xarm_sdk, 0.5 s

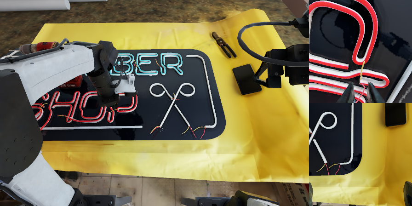R 267 -271 315, 46 1 -89, 2 -100 0, 98. L 344 168 69, 2 -1 -100, -94 -33 -2, 16. Camera 47 -2 566, 52 2 -86, 2 -100 -1
right.set_servo_cartesian([267.1, -270.7, 314.6, 179.8, -27.3, 1.1])
right.set_gripper_position(850)
left.set_servo_cartesian([344.0, 168.3, 69.3, -179.1, -0.8, -70.8])
left.set_gripper_position(137)

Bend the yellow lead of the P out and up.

right.set_servo_cartesian([267.2, -270.6, 314.6, 179.8, -27.3, 1.1])
left.set_servo_cartesian([343.3, 162.2, 61.7, -180.3, 0.2, -84.4])
left.set_gripper_position(139)
